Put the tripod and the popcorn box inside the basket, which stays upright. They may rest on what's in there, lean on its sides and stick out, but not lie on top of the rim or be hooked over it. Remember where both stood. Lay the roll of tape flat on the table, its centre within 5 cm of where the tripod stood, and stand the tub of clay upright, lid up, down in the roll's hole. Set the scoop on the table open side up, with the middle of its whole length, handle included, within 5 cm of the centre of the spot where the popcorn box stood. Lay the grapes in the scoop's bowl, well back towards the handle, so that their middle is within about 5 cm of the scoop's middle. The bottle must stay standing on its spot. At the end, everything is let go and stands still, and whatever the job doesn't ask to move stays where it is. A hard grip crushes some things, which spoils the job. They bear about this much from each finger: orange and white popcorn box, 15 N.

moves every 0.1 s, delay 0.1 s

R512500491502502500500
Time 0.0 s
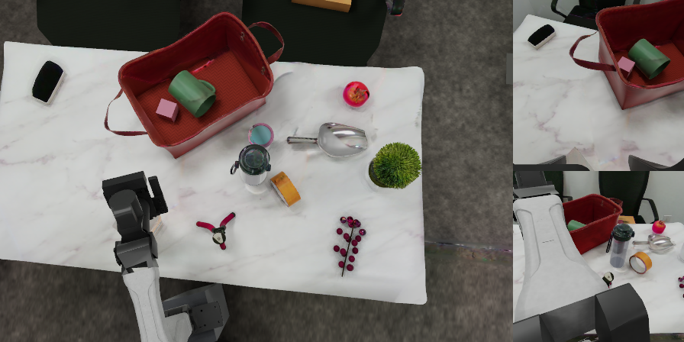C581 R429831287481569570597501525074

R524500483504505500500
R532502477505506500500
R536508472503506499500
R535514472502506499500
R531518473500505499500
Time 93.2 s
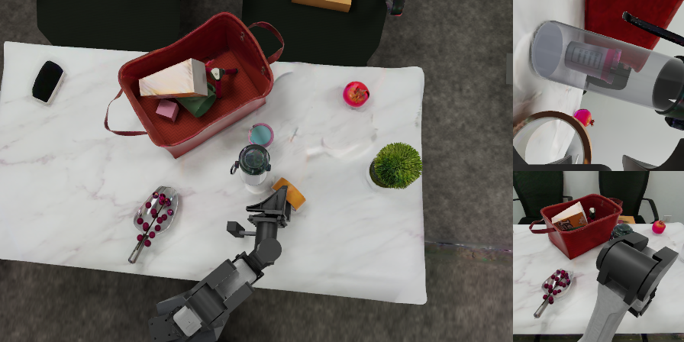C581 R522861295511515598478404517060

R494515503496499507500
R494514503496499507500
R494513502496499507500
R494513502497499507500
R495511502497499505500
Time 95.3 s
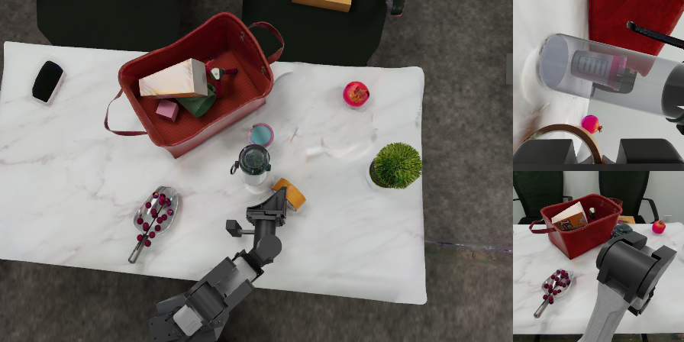C581 R520864296508519598484403520010

R500500500500500500495
R500500500500500500495
R500500500
R500500500
hold
R500492499498500502491
R499485498496500504491
R497479491491501511492
R496474485488502515492
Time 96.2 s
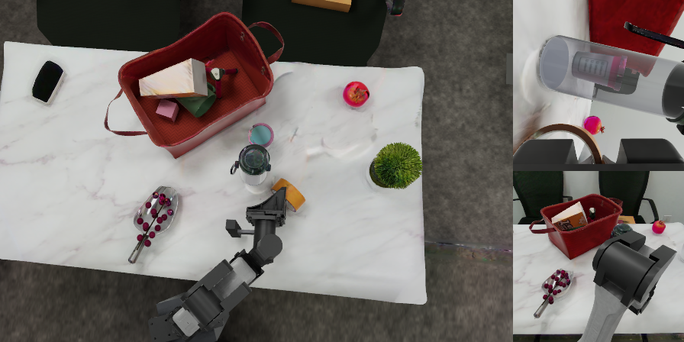C581 R520864296507523597487404523009

R493477484487503517492
R491487483485503519492
R486504481481503523492
R483513479479504525492
R480511479479504525492
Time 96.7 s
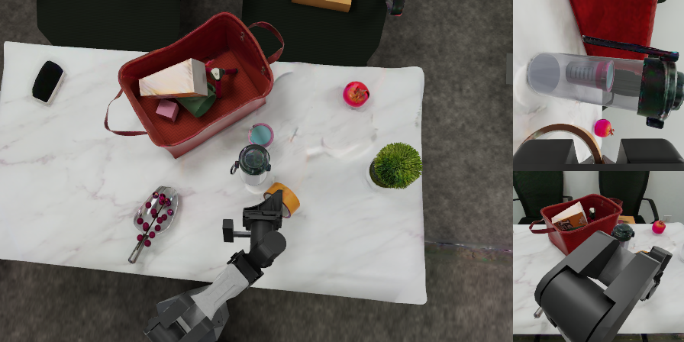C581 R516856292502538592504408538009

R478507481480504523492
R476504483481504521492
R474503485481504521492
R471503486481503521492
R471503486482503520492
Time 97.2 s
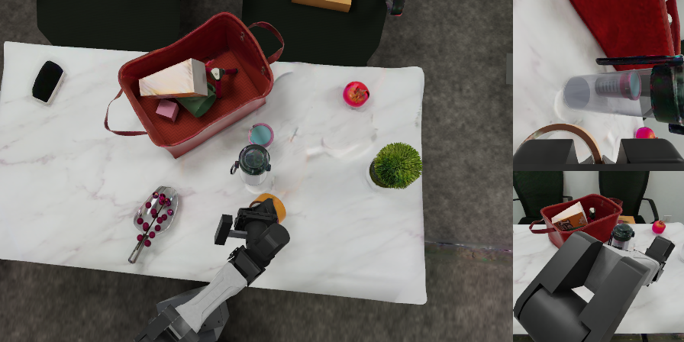C581 R508859286491559580529425559009

R470504485482503519492
R469507485481504520492
R468509485480504520492
R469511486480504521492
R469514485479503521492
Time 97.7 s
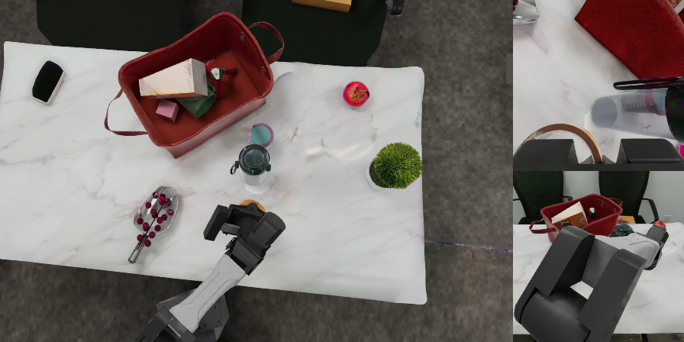C581 R497860283476571566545447572009

R469514484479503521492
R469513485479503520492
R469512486480503519492
R470515488481503519492
R471518490481503518492
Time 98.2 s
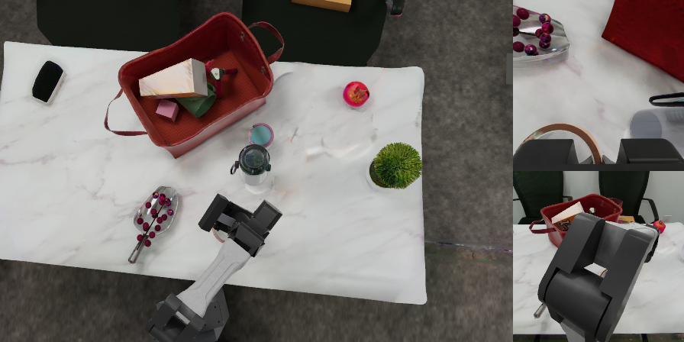C581 R486866279459578548555479581009

R479520493486502514492
R485519496491502510492
R492515500496502507492
R494511502499502505492
R494512502500501504492
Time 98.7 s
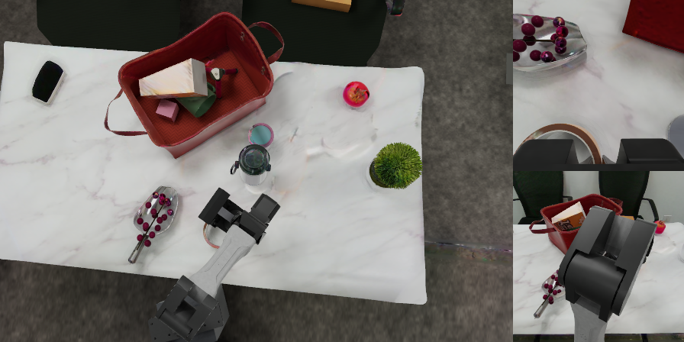C581 R480874276449578535557501582009

R495511503501501503492
R496512503
R496513504
R497513504
R497512504502501501492
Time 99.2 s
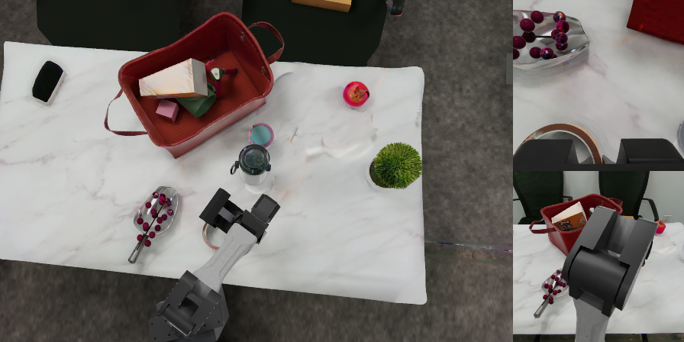C581 R479878275447578533557503582009

R498509505502501501492
R498506506503501501492
R498505506503501501492
R497504505503501501492
R497504504
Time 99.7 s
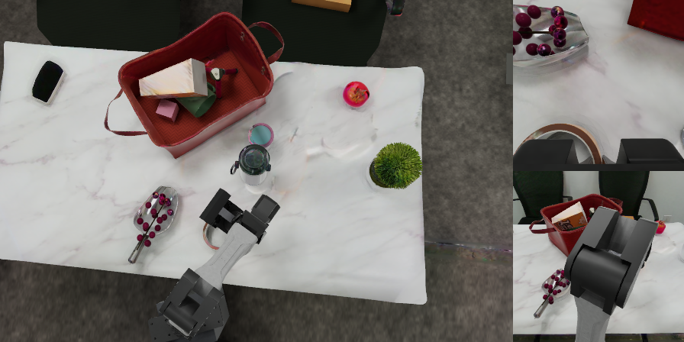C581 R479879275447578533557503582009

R497504504
R497502504
R498501504
R499500502
hold
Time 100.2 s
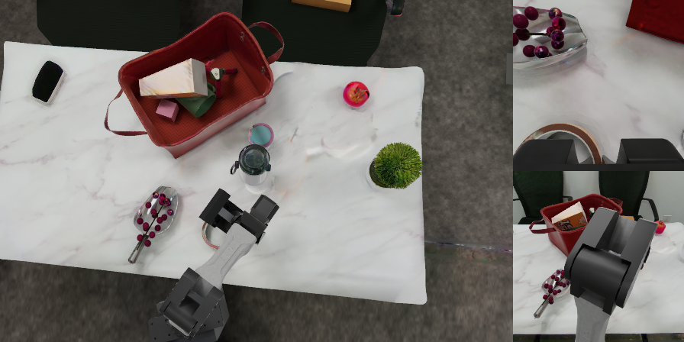C581 R479880276447577535557502582009

hold
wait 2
R500500499499500500531
R500500499499500500531
R501500499499500500528
R500500499499500500507
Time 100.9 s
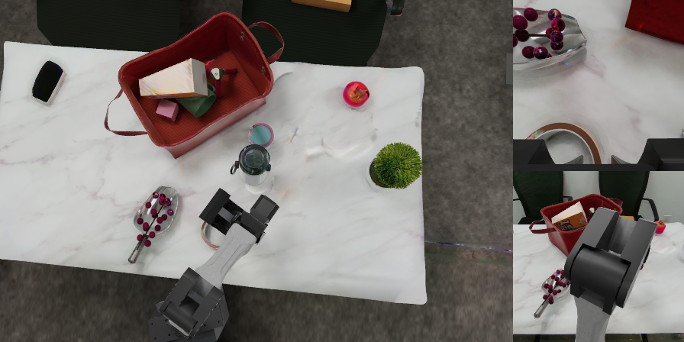C581 R478880276447577536558502582037

hold
hold
hold
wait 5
R502489495499500501534
R504477491498500501534
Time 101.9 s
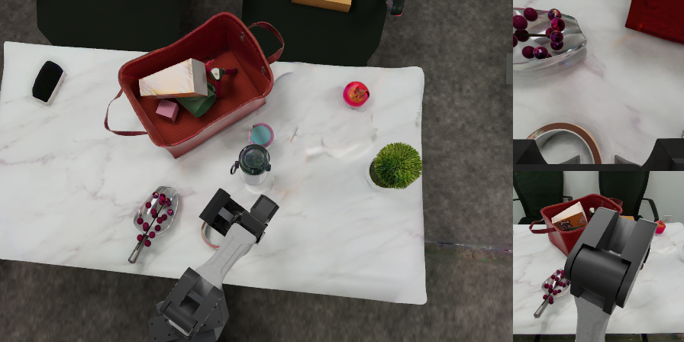C581 R478881276446577536558502582046

R509462492498503501522
R514450494500505499500
R520436501501513498500
R522427506501520497500
R523424511501526497500
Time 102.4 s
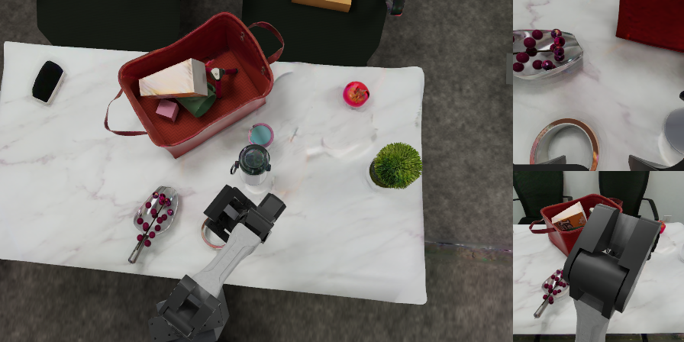C581 R482867276447576537563506577074

R523426512500529497500
R522432512499530498500
R522436514498531498500
R520442519498532499500
R519447525498533499500
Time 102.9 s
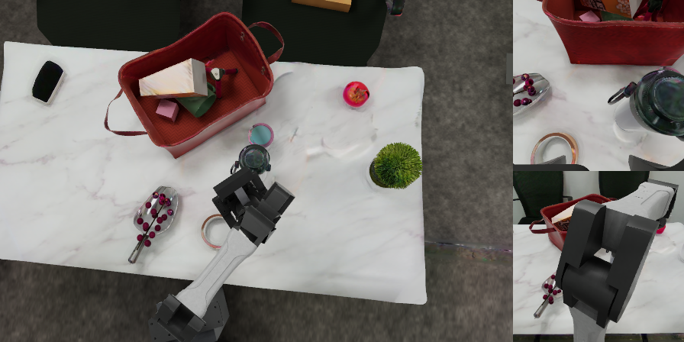C581 R492840285465577554585501553074

R515462530498530501500
R513476534497528502500
R512486531496525502500
R514489535498525501500
R514489538500524500500
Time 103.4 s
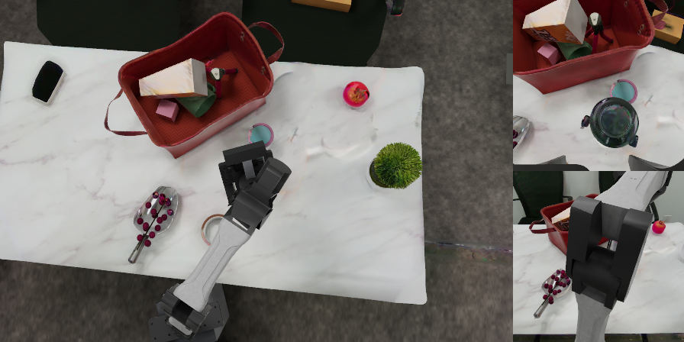C581 R496827299483578561597502524074

R513490538501523499500
R514495542502523498500
R516500544503524497500
R517502542503522497500
R520508542503522497500
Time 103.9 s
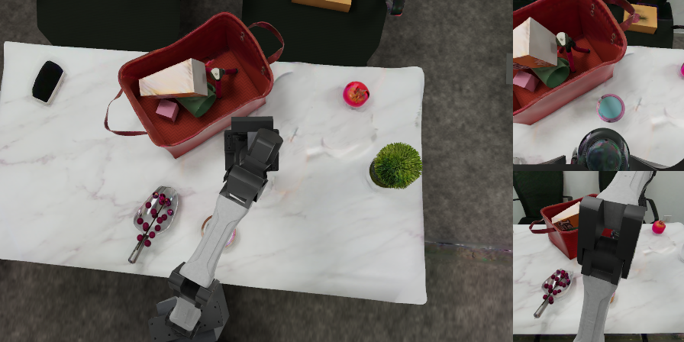C581 R497827314497579561600504501074

R523512540503522497500
R524517539503522496500
R522523537503521496500
R520526535503519496500
R519527534503518497500
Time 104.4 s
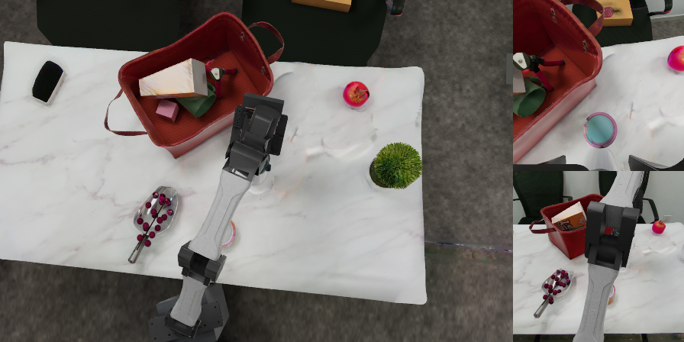C581 R502837327511581557597503478074

R516525531503514497500
R513522526503511497500
R509516519503508497500
R508511515503505497500
R508510513503504497500
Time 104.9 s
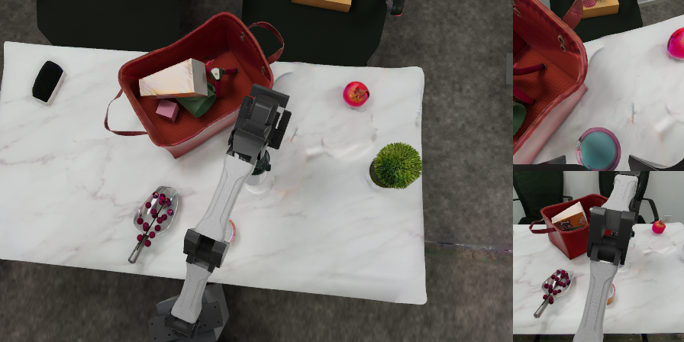C581 R504849333517583552594502465074

R508513511502502497500
R507514509501502498500
R506516507
R506516507499501498500
R506516506
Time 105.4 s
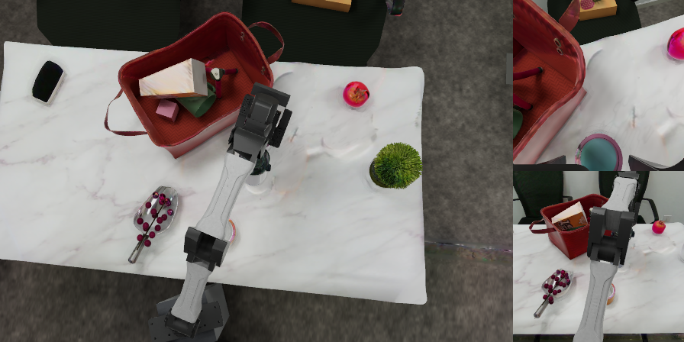C581 R504852335518583552593502464074

R506514507
R506511507500501498500
R506508507
R505507507
R505503506502501497500
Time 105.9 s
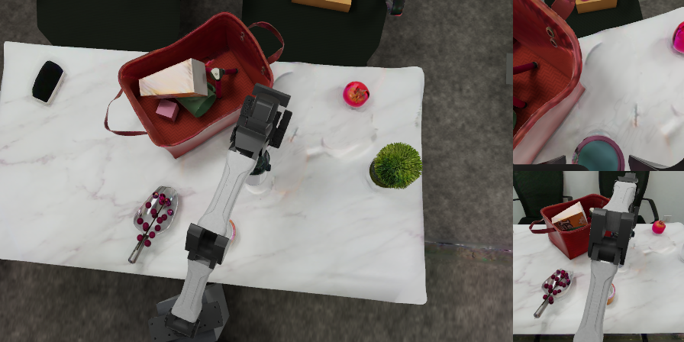C581 R505857335518585550593502463074

R505498506503501497500
R505497506503501497500
R505496506503501497500
R504497505502501497500
R503498504
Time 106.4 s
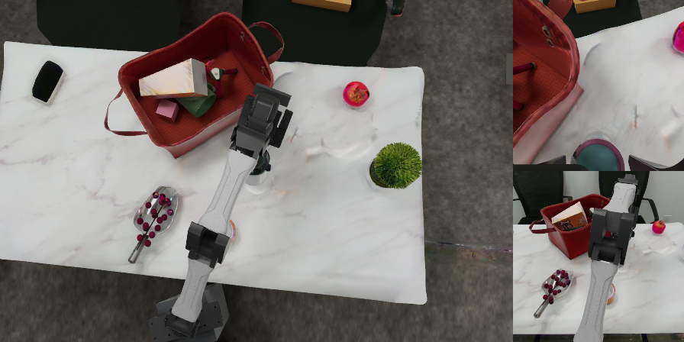C581 R505858336519584550593501463074

R501499502
hold
hold
hold
hold
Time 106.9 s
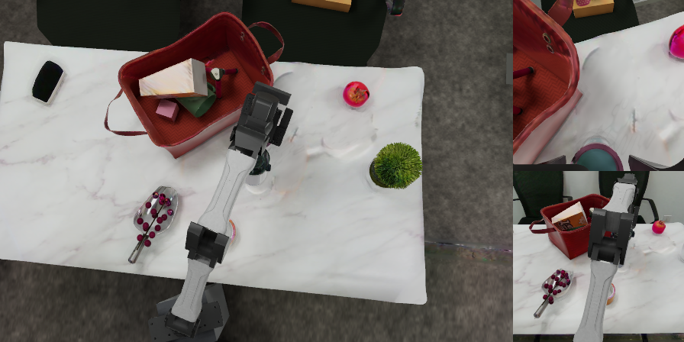C581 R506857337521583551593500462074

hold
R500503499
R499506500
R499506500
R499505501500500501500
R499502502
R500501503
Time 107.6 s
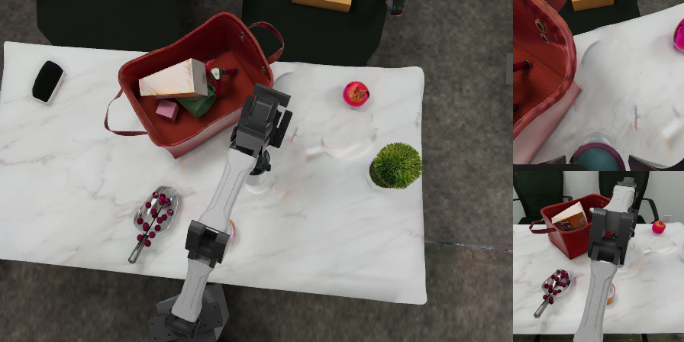C581 R506861336520585549593500462074

R499504501500499501500
R498504499499499501500
R498503499
R498505498498499501500
R497508497497499502500
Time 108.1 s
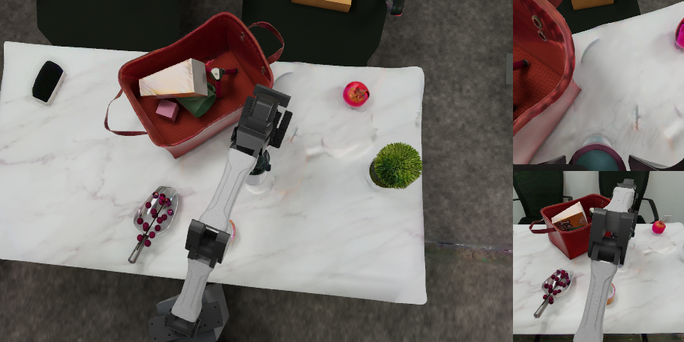C581 R506863336520585549593500462074

R497506497497499502500
R496508495496499502500
R496510493495499503500
R495511493495499503500
R495511493495499503500
R496511493495499503500
R496511493495499503500
R495511493495499503500
R496509494495499502500
R497504496497499501500
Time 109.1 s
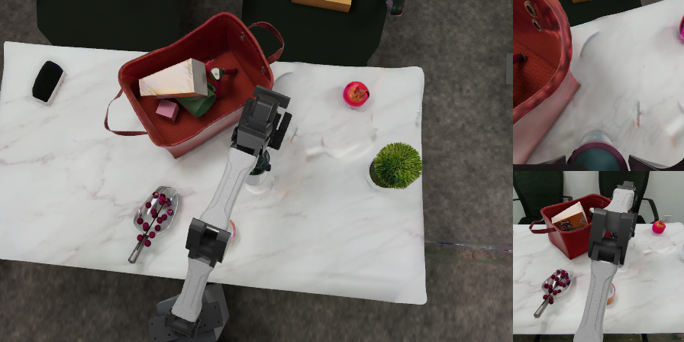C581 R505865335518587546593500462074

R499499499
R500494502
R500493503
R501494503
R500496502
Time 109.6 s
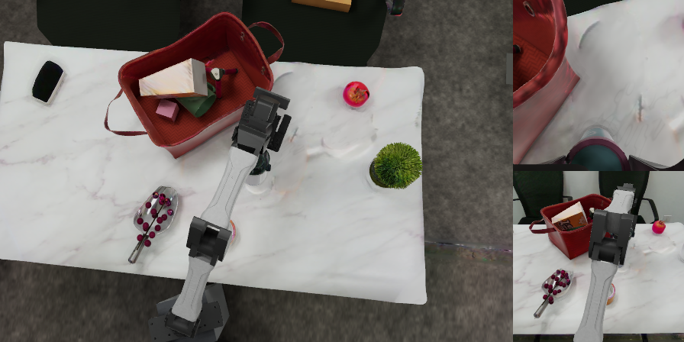C581 R504867333517589543593500462074

R500496502
R501496502
R501496502
R501496502
R501496502
R501496502
R501496502
R501496502
R501497501
R501498501
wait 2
R500499501501500500495
R500498501501500500495
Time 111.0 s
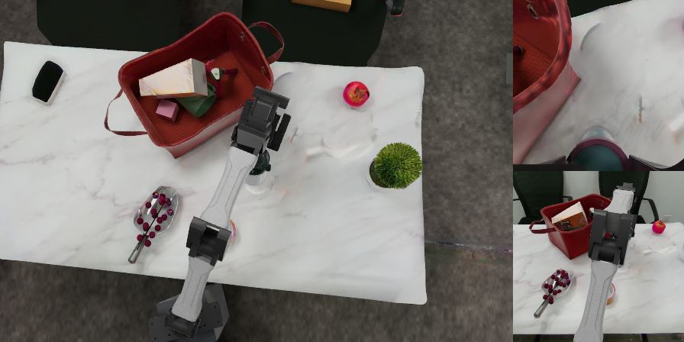C581 R504866334517588543593500463073

R500499501501500500489
R501499500501501500489
R501499500501501500495
R501499500500501500489
R500499500500500500495
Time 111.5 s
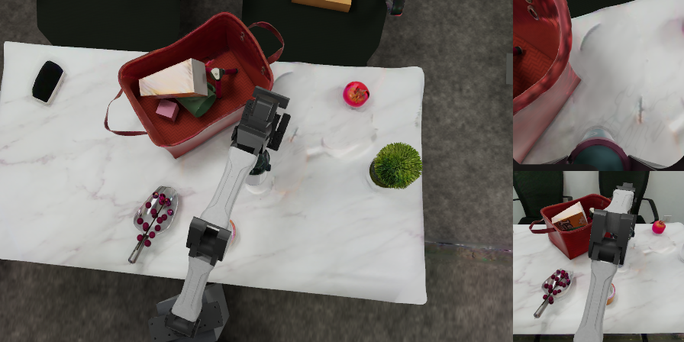C581 R504866334518588544593500463068

R500499500500500500495
R500499500500500500495
R500499500500500500505
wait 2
R501492501
R501484503
R507475505503501499500
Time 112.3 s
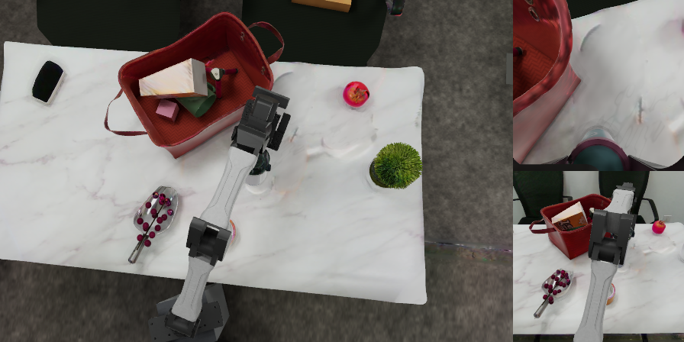C581 R505864334518588545593500463068

R512478504503502499500
R518481499503504499500
R522480498505505498500
R520471493506506498500
R516460490508506498500
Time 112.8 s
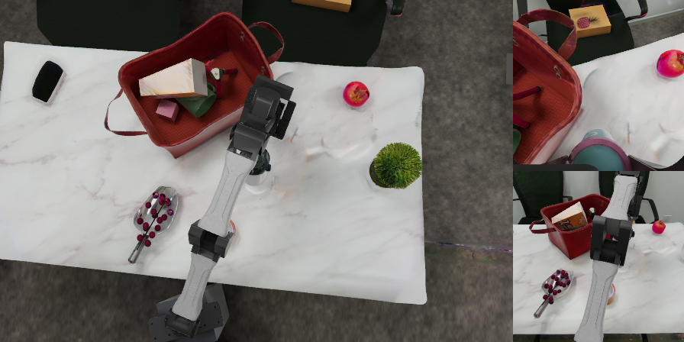C581 R509846340524578558592500461068

R500443488510504498500
R486430485512502498500
R469427481510501499500
R458426480510500500500
R449444482506499501500
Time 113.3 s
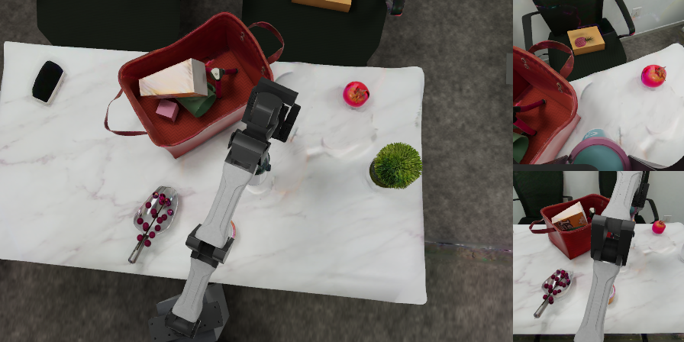C581 R509829337528570565591502458068

R447464483502499503500
R451483481498500504500
R471499483496502504500
R477503482495503503500
R476500483497503503500
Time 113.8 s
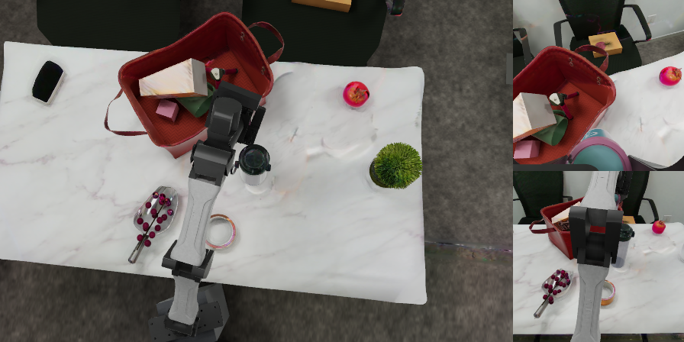C581 R488816332522570568593506464068

R470498479497503503500
R477493484
R477492481500502501500
R480499475499502501500
R479508467495502502500
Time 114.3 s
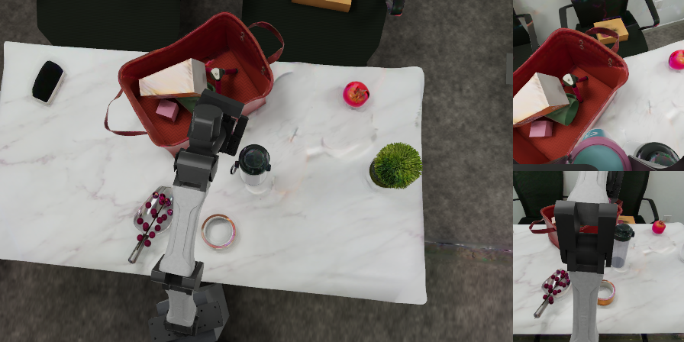C581 R478817324519574564593507464068

R486504477497502501500
R488504479498502501500
R490510473497502501500
R489518463494502501500
R492511473497502500500
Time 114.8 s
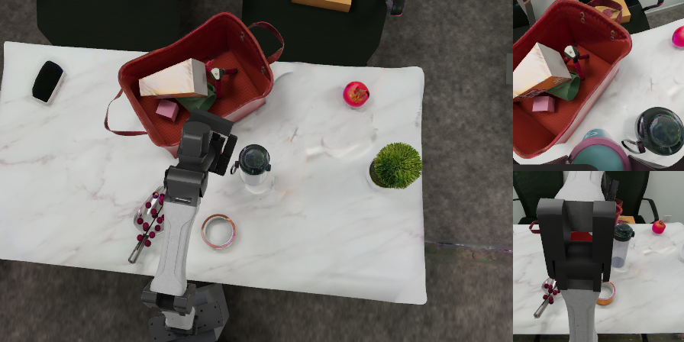C581 R471821311516580558593507464068

R497509476499502499500
R501512475499502499500
R503519467497502499500
R504515476498502499500
R506514477498501499500
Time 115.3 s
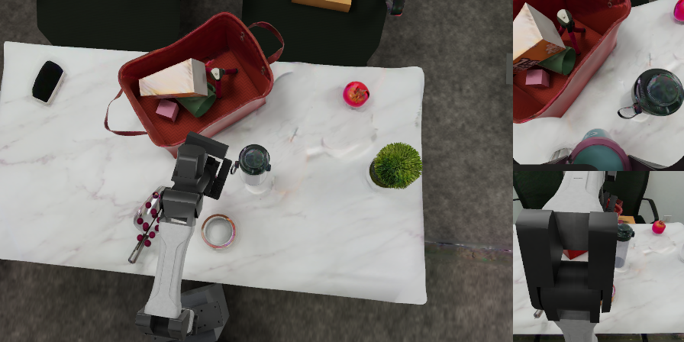C581 R468828297515584552593506464068

R510516476499501498500
R513522468497501498500
R510517475
R510517477
R510519477499499499500
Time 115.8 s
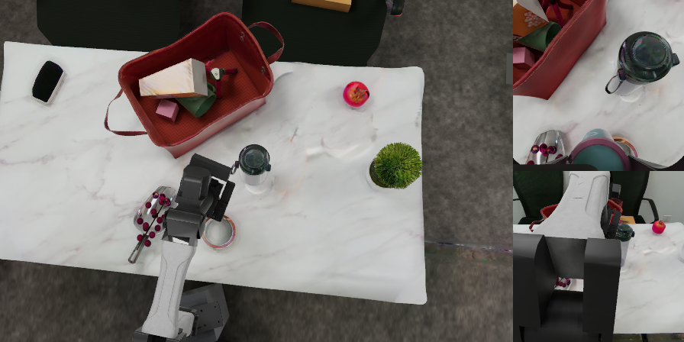C581 R470834285517586548593503462068

R511526469
R508519477498499499500
R506519482499498500500
R505517487499498500500
R506520485
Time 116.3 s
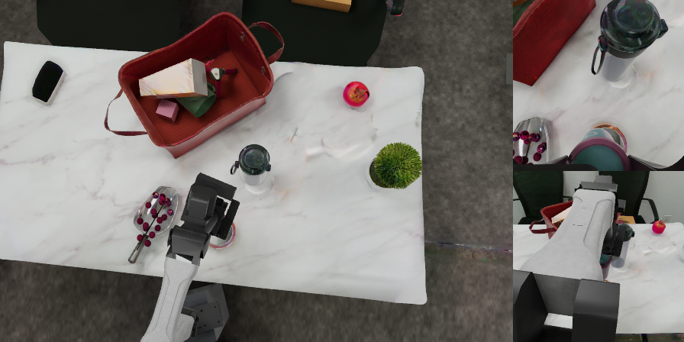C581 R473842275518587546592501462068

R505519486
R504514491
R503512496
R502512500
R502513500500499500500
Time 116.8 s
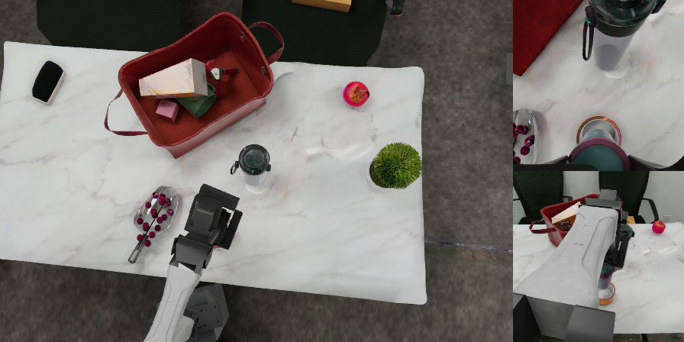C581 R474847269518588545592500462068

R501513500
R502512500
R502512499
R502511499
R502508500
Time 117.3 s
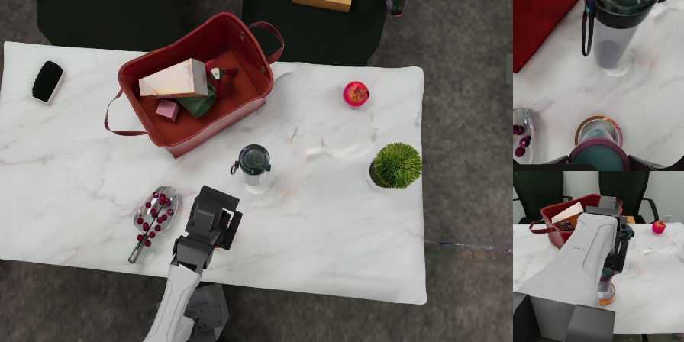C581 R474851269518588544593500462068

R502505501
R502504501
R502504500
R502504499
R501504499
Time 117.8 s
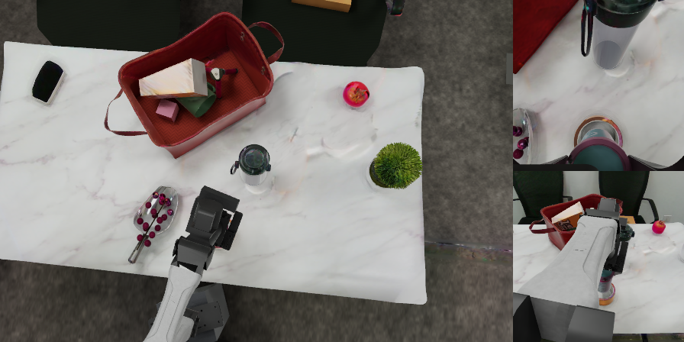C581 R475852269519587545593500462068

R500503500
hold
hold
hold
hold
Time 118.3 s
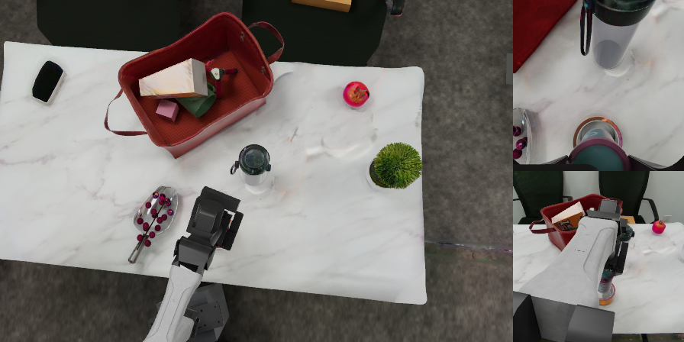C581 R475852269518587545593500463068

hold
R500512501
R501520502
R501520502
R501518502
R502515505
R502514504
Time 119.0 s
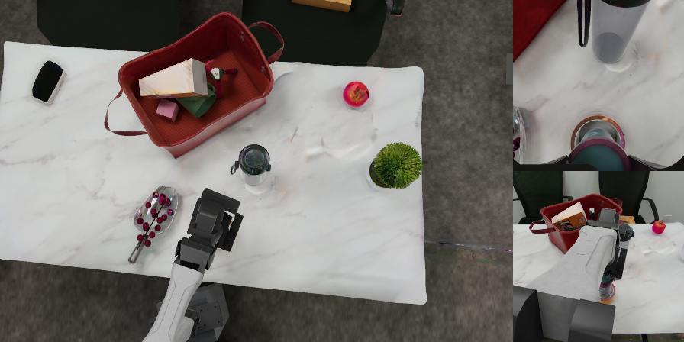C581 R474859268518588544593500463068

R501513503
R501511504
R501511504
R501509503
R501509502
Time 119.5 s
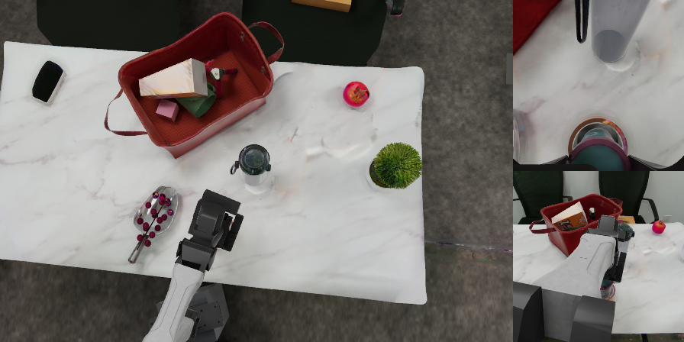C581 R475863268518587545593500463068

R501510501
R500512501
R500510500
R500507501
R500505502
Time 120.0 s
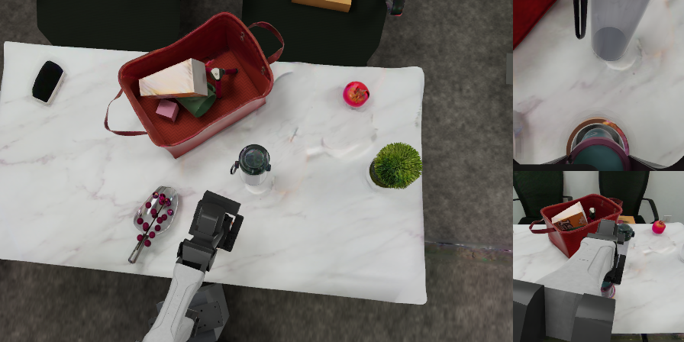C581 R475865268518587546593500463068

R500504502
R500504501
R500505500
R500504500
R500502500
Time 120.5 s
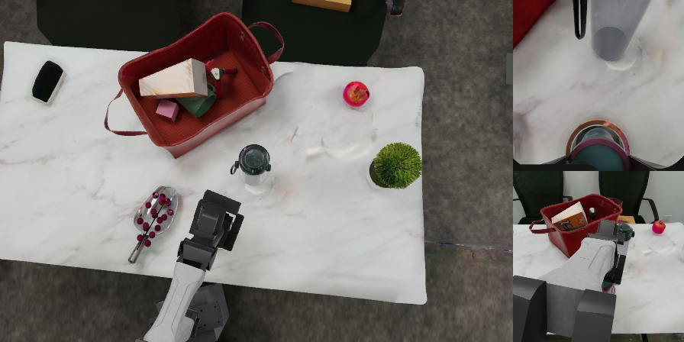C581 R475866269518587545593500463068

hold
hold
R500501499499500500514
R500501499499500500507
R499501499499500500505
hold
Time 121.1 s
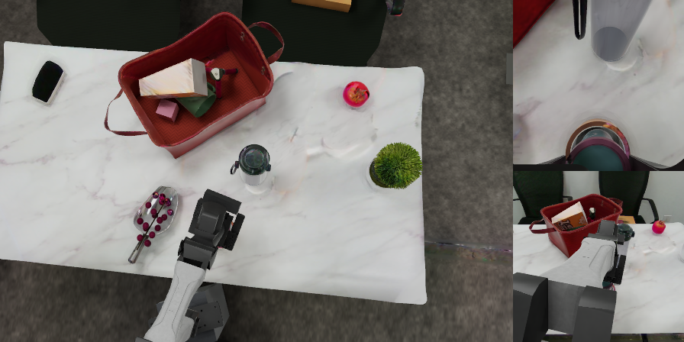C581 R475866269518587545593500463074

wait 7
R500493498499500501500
R499487497
R499480497
R500473499499500501500
R498465495
R497459490500500500500
